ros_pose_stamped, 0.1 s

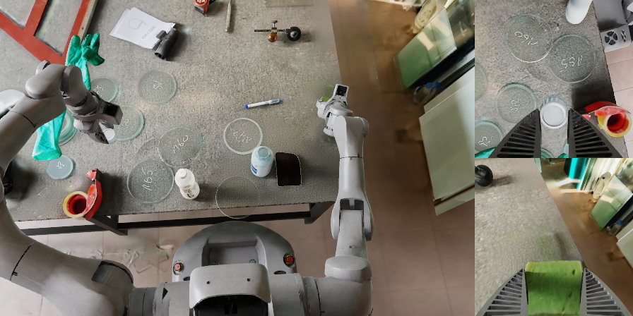R 677 -401 32, 56 -19 -81, -31 -95 1, 83. L 513 372 237, -1 0 -100, -97 25 1, 42. Camera 27 -13 1366, 32 -1 -95, -5 -100 0
right_pose: {position: {x: 0.6770, y: -0.4009, z: 0.0325}, orientation: {x: 0.939, y: -0.147, z: 0.307, w: 0.054}}
right_gripper: {position: 0.0830}
left_pose: {position: {x: 0.5133, y: 0.3724, z: 0.2373}, orientation: {x: 0.613, y: -0.790, z: -0.003, w: 0.002}}
left_gripper: {position: 0.0425}

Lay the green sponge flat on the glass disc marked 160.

right_pose: {position: {x: 0.6703, y: -0.3722, z: 0.0535}, orientation: {x: 0.943, y: -0.123, z: 0.307, w: 0.041}}
right_gripper: {position: 0.0501}
left_pose: {position: {x: 0.5132, y: 0.3725, z: 0.2375}, orientation: {x: 0.613, y: -0.790, z: -0.002, w: 0.002}}
left_gripper: {position: 0.0280}
